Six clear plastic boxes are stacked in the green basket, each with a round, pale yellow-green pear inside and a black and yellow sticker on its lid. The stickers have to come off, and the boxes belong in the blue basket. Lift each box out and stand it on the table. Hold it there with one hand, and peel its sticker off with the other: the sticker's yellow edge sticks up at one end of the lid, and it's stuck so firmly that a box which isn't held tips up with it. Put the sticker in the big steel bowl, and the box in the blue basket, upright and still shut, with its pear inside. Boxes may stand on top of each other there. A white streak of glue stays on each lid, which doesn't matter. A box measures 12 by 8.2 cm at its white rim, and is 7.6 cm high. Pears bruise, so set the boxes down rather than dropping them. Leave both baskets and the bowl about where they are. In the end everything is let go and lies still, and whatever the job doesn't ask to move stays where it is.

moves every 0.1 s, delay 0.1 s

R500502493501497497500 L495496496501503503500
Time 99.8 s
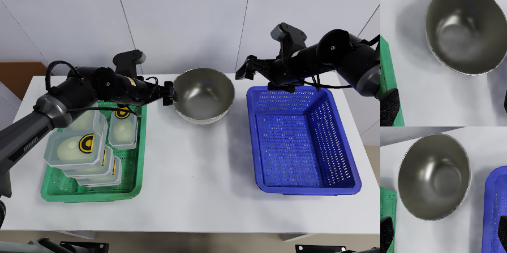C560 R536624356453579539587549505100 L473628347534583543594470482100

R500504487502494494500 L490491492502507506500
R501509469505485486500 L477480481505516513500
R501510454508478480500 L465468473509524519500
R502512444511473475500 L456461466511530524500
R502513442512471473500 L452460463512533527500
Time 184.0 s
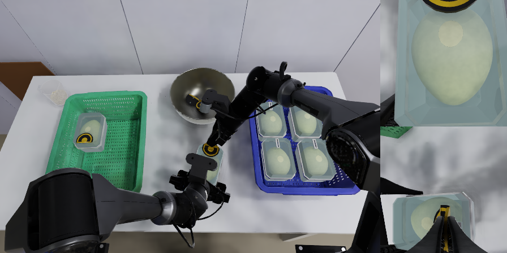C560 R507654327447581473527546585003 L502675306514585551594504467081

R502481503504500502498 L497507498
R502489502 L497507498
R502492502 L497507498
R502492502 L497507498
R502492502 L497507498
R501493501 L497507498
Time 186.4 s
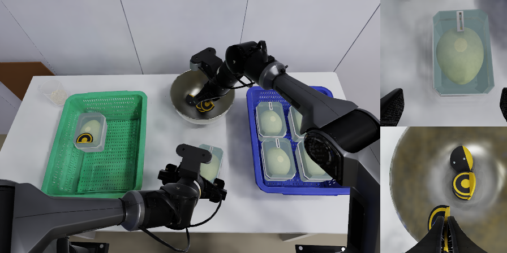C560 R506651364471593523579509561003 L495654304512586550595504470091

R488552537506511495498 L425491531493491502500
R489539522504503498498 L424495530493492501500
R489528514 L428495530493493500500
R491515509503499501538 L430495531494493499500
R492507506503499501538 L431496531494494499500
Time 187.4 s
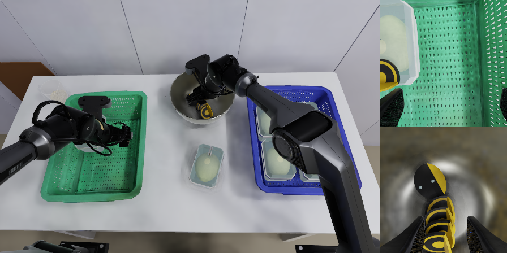C560 R505665373482593531588501548039 L433653331495595530600506498091

R499467441498518500540 L448499526496496500500
R497484429496524499540 L464497519498497500500
R496495424495527499527 L476496514499498500500
R497502422495529498514 L489495508
R498505422495530498500 L496495506
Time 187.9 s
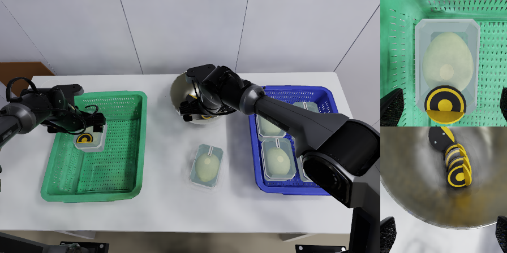C560 R504653348491595531598502521097 L414654339492597523600507505091

R499505424495529498500 L500495504
R499506426496529499500 L500495504
R500506435496525499500 L500494504
R501506444497522498500 L500494504
R502505461498515498500 L500495503
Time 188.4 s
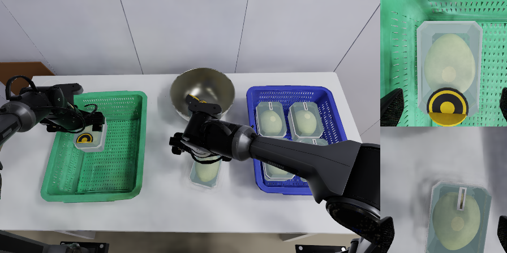C560 R502654316504597525598501478099 L414654340492597523600507504091

R503504473498510498500 L500497502
R503503485499505498500 L500498501
R503503492 L500498501
R502503494 L500498501
R502503495
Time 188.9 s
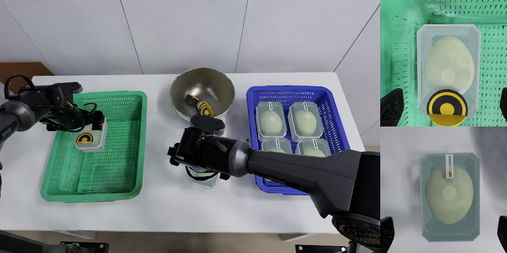C560 R502654311507597524595500469099 L414654341493597523600507504091

R502503495
R502503496
R502503497
R501502498
hold
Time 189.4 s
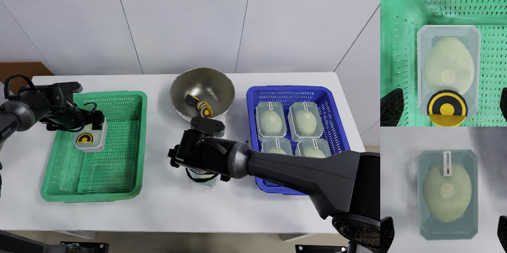C560 R503654310508597523595499470099 L414654341492597523600507504091

hold
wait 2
R502507503 L499507501
R503514506 L498514502500501501500
R504529512500499501500 L497530505500502501500
R504542517 L496546507499503502500
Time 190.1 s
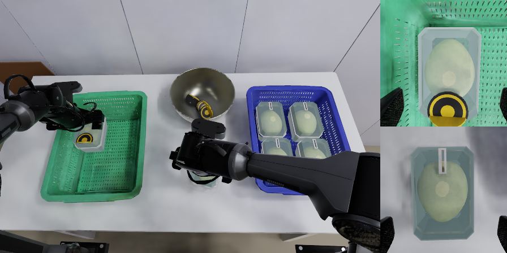C560 R504656309509597523595498470099 L414654342492597525600507504091

R503546517 L495550507499502502500
R502543515 L495545507
R499531512 L496532505
R498522509 L497524503
R498513506 L498516500
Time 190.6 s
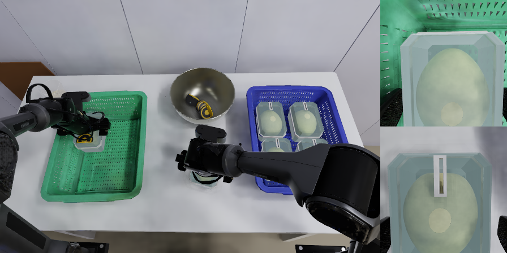C560 R506671313509597523596498471099 L413669345492596525600508502091

R499508505 L499511498
R499504504501500501469 L499508497498500500477
R499503503501500500469 L499507496498501500477
R499502503500500500481 L500506496498501500487
R499501503500500501486 L500505496498501500487
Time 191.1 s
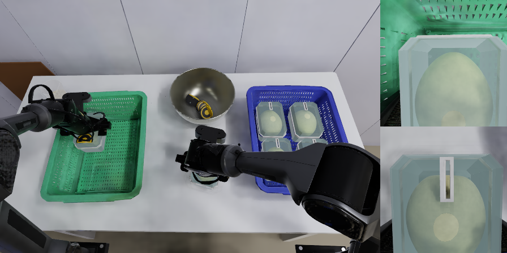C560 R505672314508597523596499471082 L412670346492596526600508502082

R499493504500500501486 L500496496498500500487
R499484503500500501486 L500488496
R499479503 L500483496
R498474504 L499478499
R495478506 L499481505
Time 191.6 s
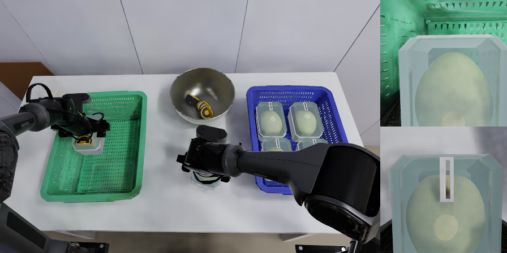C560 R507669313510597522596496471082 L413668343492598520600508502082

R494483507502500503490 L499487506503501501490
R495489507502500502490 L500492505
R495490506502500502490 L500494505
R495491506502500503490 L500494505
R494491506502500503490 L500494505
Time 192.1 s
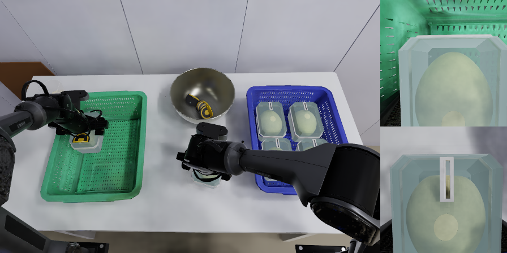C560 R507667313510597522595496470082 L412666343492597521600508502082

R495492506502500503490 L499495505
R496494505 L499497504
R498497503 L500498502
hold
hold
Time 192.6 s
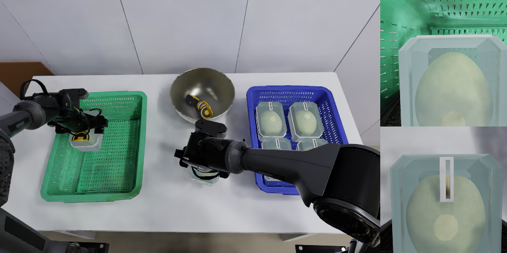C560 R505665314508597523596499471082 L412665344492597522600508502082

hold
hold
R503496503500499500490 L507496498
R507491505 L514491495
R517479512500497500490 L532479486500502500490
R526469517499496500490 L547470477
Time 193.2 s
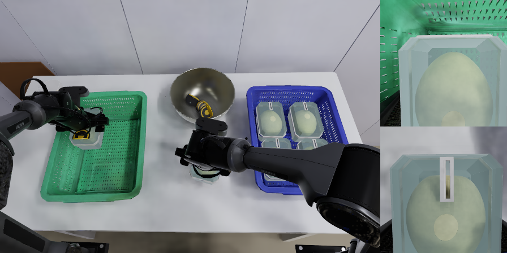C560 R506663316507597524596500472082 L415662345491596525600509501082

R535460522499495499490 L559464470497503499490
R540455524499495498490 L563462467497503499490
R539454525499495498490 L564462466497503500490
R538455525499494499490 L564462467497502500490
R534462522499494500490 L566467468498502501490
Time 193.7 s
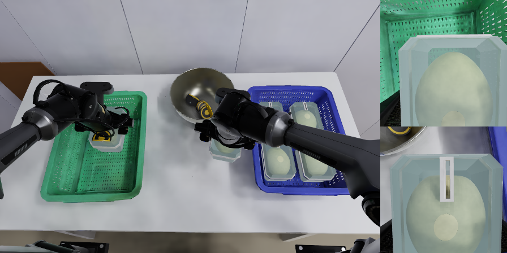C560 R520646327506597525598500478082 L439645334494596526600508494082

R531469520499495500490 L568472467498502501490
R530483519499495500490 L570489466498502501490
R530493520498495500490 L570502466498502501490
R537505526498493500490 L566524468498502502490
R543511533499492500490 L563541470498502503490
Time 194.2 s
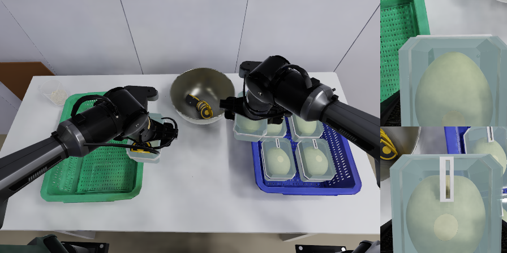C560 R535636336505597524599499485082 L469637321496596527599507488082

R545515537500492501490 L557554473498501503490
R544519539500492501490 L554560476499501502490
R535524533500492501490 L547560479500501501490
R527526529501493502490 L542558480500502502490
R514528520501495502490 L527552486
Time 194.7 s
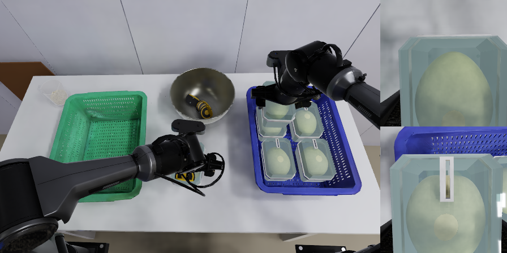C560 R556643349503597522600498495082 L495660310496596526598509484082

R504530512501497502490 L515547491
R498529505 L505537496
R496527502 L499530497
R496518502 L496521497
R496511502 L494514496499500503490
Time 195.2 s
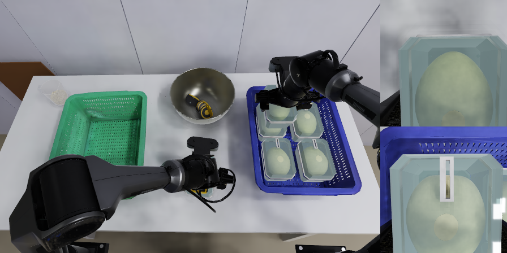C560 R558650352502597523600498498082 L500672308497596527598508483082

R496507502501501502515 L493511496499500503519
R496507501500501501515 L494511496498500503519
R497507501500501501512 L493511495498499504513
R497508499 L491511495498499505500
R498508499 L491510495498499504500
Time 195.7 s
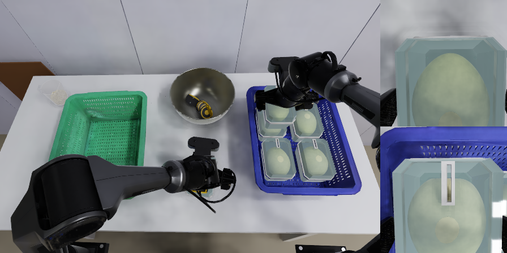C560 R557651353501597525600499498096 L501672309498596528598507483099

R499508498 L493508496498500503500
R500507497 L495504497
R500498497 L498501501496500501500
R500487498 L500500504493499500500
R500471499 L502498511485499499500
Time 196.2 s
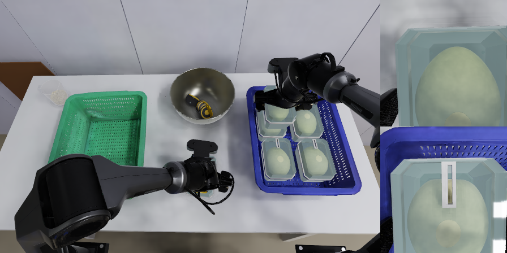C560 R557652353501597525600499498096 L499675307495597525598509482099

R500456499 L503496518478498498500
R497456495501497500500 L504494518476499498500
R494463489501493499500 L504494516476500498500
R481476471503482497460 L503495510482500498500
R470483457506473495460 L503496506487501498500
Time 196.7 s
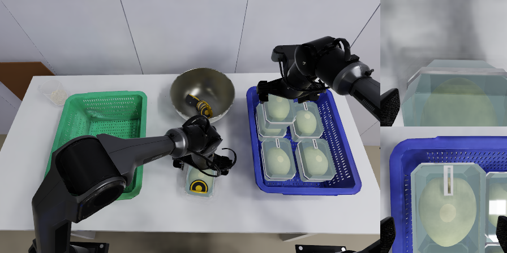C560 R556640351501597525600499500090 L500674314495600497599504484099

R461489443508464493460 L502497502493500498469
R458492440511460493472 L502497502497500498469
R456495439512458492485 L502497502499500499482
R456497440512457493495 L502497502499500499487
R456501440513457493500 L502501501499500499487
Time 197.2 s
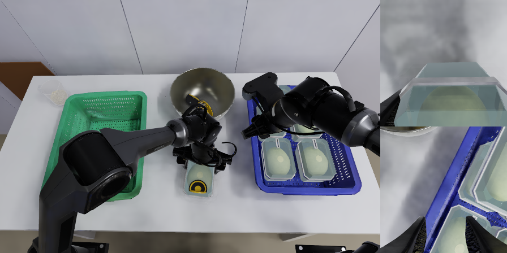C560 R539638327494594533587489548036 L500674315496599490599502483082

R456504440513458493500 L501504502500500499487
R456508440513459493500 L502506501
R456510440512459493500 L502508501
R456513443511462494500 L501508501
R455514446511464495500 L501508501
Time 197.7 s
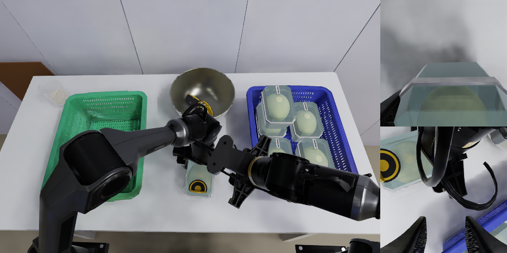C560 R520642301482590539543472586036 L500674315496599489599502483082

R455515463508475497500 L501508501
R455516479505484498500 L501507501
R465512492503493499500 L501507501
R472506499502497501500 L501508501
R483501500 L501508501
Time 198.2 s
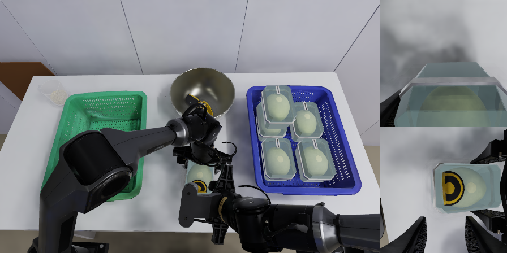C560 R505649288475589539516464592036 L500674315496599489599502483082

R490498501 L501507501
R494496501 L501507501
R495496501 L501507501
R495496501 L501507501
R496497501 L500508501
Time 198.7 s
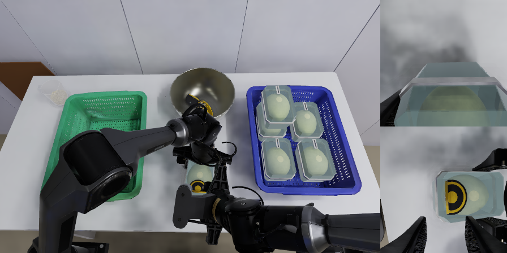C560 R502650288474588539516463592036 L500674315496599489599502483082

R497497501 L501508501
R498498501 L501507501
L501507501
L501508501
L501508501
